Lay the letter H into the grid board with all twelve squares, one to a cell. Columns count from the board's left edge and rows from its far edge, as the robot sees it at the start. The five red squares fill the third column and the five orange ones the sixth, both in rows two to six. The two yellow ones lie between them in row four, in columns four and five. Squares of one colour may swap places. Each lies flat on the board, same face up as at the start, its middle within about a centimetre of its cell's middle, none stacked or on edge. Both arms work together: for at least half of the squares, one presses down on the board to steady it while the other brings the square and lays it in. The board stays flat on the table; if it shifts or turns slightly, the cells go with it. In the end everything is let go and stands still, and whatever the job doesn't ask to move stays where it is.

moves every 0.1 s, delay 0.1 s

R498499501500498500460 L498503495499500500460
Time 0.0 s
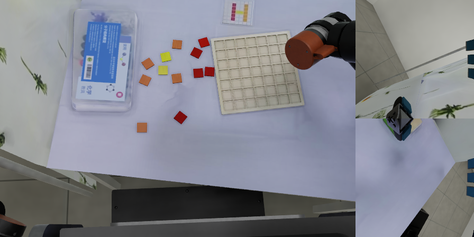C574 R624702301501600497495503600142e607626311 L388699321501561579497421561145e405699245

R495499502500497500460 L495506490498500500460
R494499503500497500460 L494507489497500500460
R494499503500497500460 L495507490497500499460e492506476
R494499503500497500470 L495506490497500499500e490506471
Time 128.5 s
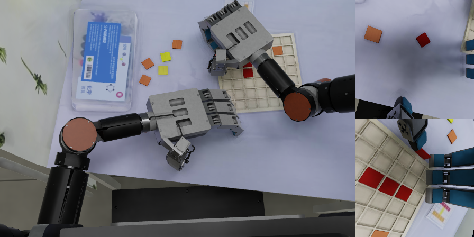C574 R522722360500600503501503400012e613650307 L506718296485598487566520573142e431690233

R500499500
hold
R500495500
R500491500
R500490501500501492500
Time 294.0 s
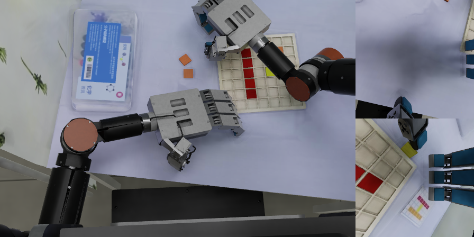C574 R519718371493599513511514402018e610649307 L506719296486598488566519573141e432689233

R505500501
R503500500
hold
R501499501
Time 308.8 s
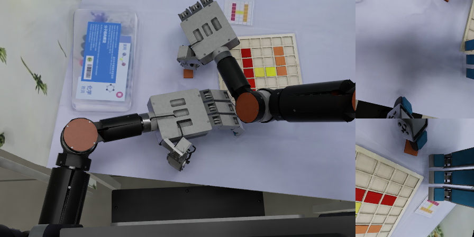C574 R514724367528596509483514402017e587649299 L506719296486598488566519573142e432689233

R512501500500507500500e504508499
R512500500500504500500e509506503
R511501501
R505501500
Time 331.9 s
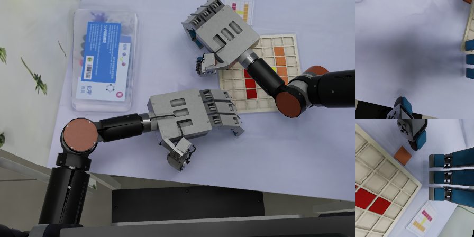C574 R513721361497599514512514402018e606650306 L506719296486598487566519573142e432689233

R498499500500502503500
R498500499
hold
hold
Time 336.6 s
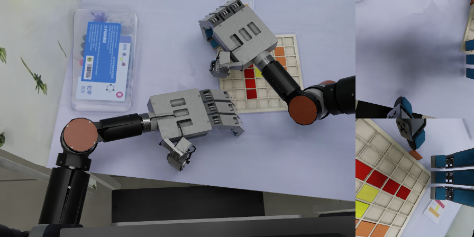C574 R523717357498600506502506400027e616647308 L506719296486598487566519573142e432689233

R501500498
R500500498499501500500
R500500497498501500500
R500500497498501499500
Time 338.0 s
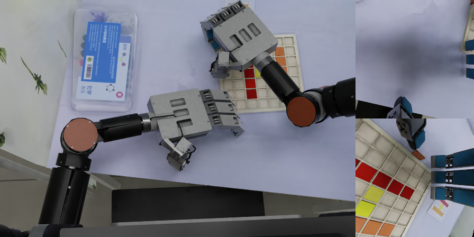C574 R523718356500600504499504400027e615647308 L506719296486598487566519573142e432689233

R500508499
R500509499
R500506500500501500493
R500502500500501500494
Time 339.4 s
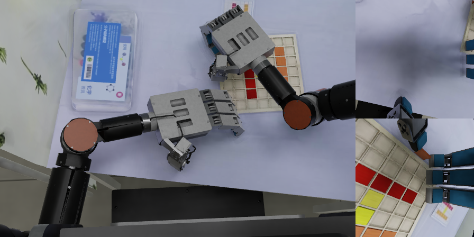C574 R523721356500600503498504400012e613649307 L506719296486598487566519573142e432689233

R501486500499500487500
R498489500499500490500
R498489500499500490500
R499487499499500486500
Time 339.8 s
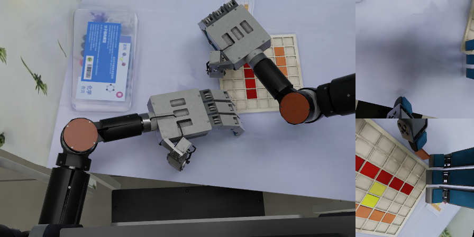C574 R523716356517599503498504400011e611643309 L506719296486598487566519573142e432689233

R498489500499501491500
R498495500
hold
hold
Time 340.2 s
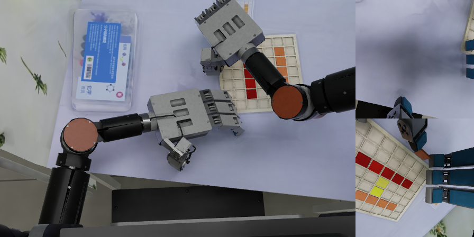C574 R523713356527596502498503400011e607637310 L506719296486598487566519573142e432689233

hold
R501499496501499500500e500496501
R508498488501498500500e502484502
R520498481501497500500e504472503
R535500479e505466502
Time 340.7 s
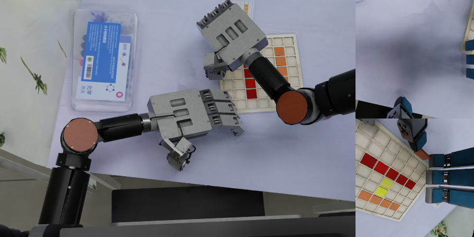C574 R525713352526596503500504400011e608633310 L506719296486598487566519573142e432689233

R547502482500500497500e506465500
R549503488500501496500e505471499
R533500493500502498500e504482499
R514500499e501494499
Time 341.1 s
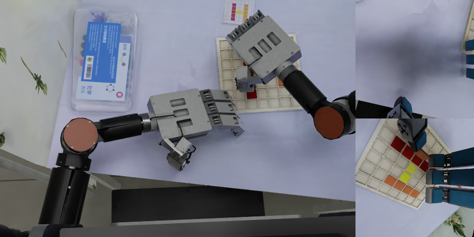C574 R545713346529596503499504400011e610620310 L506719296486598487566519573142e432689233

R502500500
hold
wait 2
R504503497e499500500
R515509488e496498499
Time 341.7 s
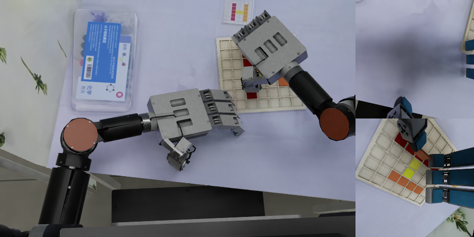C574 R546713345529596503499504400011e609618310 L506719296486598487566519573142e432689233

R528513481500499499500e493497497
R539514479e491496497
R543510481501499498500e491496496
R539506486501499497500e493497497
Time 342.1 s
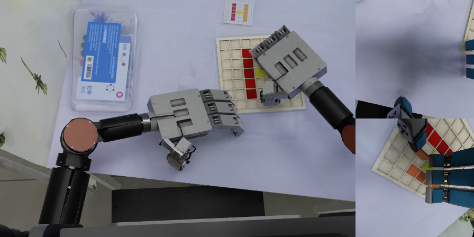C574 R559718338529596504499504400011e607617309 L506719296486598487566519573142e432689233

R525502492e496498498
R510500497e499500499
R502500500
hold
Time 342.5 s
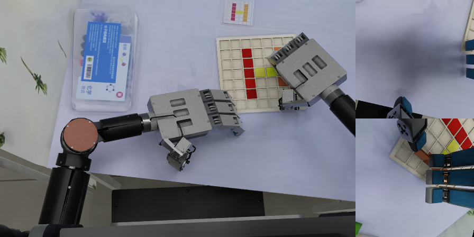C574 R568719335531595504500505400011e606616308 L506719296486598487566519573142e432689233

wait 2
R500505500
R500509501
R500506500
R500503499
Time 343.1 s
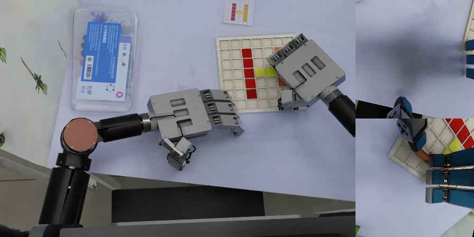C574 R568721336531595504500505400011e606618308 L506719296486598487566519573142e432689233

R500503500
R500502500
hold
R500501500501500500522e505504501
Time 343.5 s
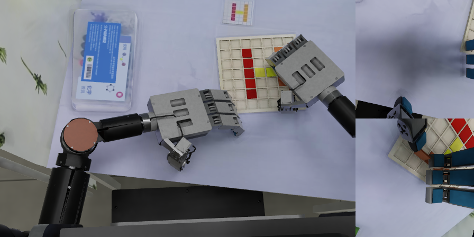C574 R568722336531595504500505400011e606619309 L506719296486598487566519573142e432689233

R500501500501500500522e505503501
R500500499499500500509
R500498500
R500496501
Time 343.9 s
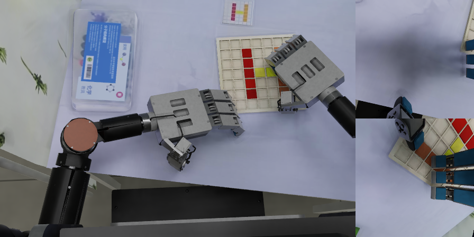C574 R568722336531595505500505400029e606618309 L506719296486598487566519573142e432689233

R500496500
R500491500501500500489
R500487500501500500489
R500487500
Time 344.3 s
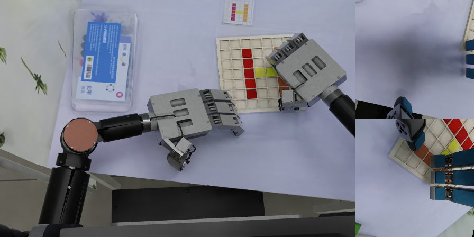C574 R568718336531595505500505400017e606616308 L506719296486598487566519573142e432689233

R500486501
R500490501
R500496500
hold
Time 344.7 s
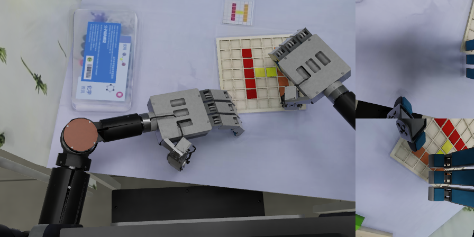C574 R568714336531595505500505400017e607612308 L506719296486598487566519573142e432689233

hold
hold
R500505504501498501500
R500509508503495502500
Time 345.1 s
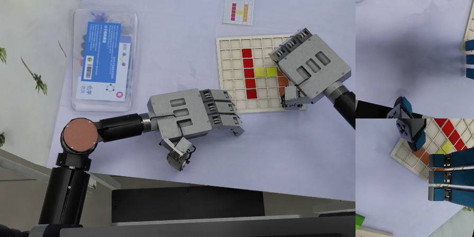C574 R568714336530595506501506400017e607612308 L506719296486598487566519573142e432689233

R501510508504494501500
R502511508504495501500
R502511508504495501500
R502510507503495501500
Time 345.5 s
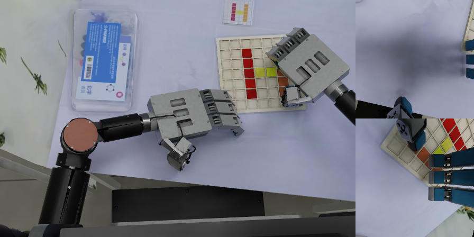C574 R568719340527595515510512401017e609619309 L506719296486598487566519573142e432689233

R501509503501497501500
R501509500
R501505500
R502502500
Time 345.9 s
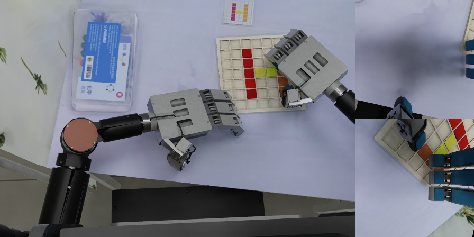C574 R569722341525595516513513402017e609622309 L506719296486598487566519573142e432689233

R503501500
R503501499
R501499499
R500496500
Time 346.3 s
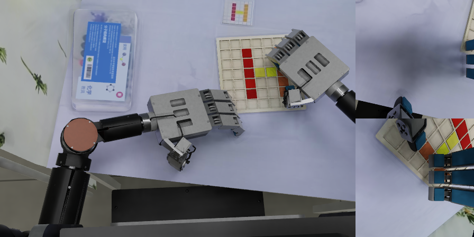C574 R569722341525595516512513402017e610622309 L506719296486598487566519573142e432689233

R497493498
R493491496
R492490495
R492490495
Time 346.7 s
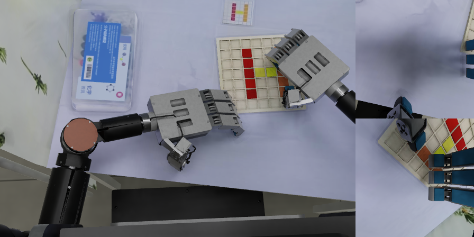C574 R568719340526595516512513402017e609620309 L506719296486598487566519573142e432689233

R491490495
R491490494
R495494497
hold
